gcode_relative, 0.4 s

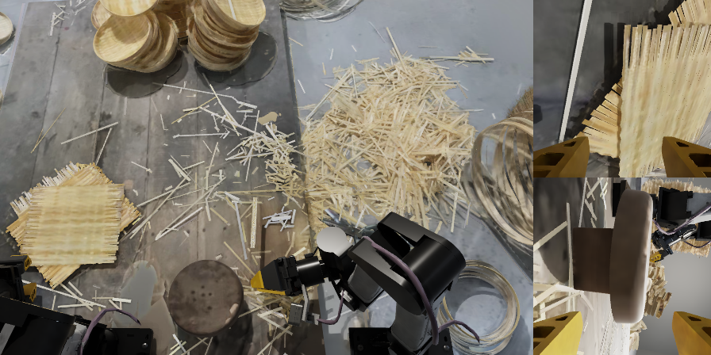R 117 -15 147, -22 96 -18, -5 17 98, 57. L 136 482 141, 56 -2 -83, 82 8 56, 45. Camera -29 -39 984, 43 1 -90, 1 -100 -1

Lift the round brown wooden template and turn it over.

T1 G91 G1 X0.0 Y0.0 Z0.0 A0.0 B0.0 C0.0 S57.7
T2 G91 G1 X-0.1 Y0.4 Z1.6 A0.2 B0.1 C-0.3 S45.4
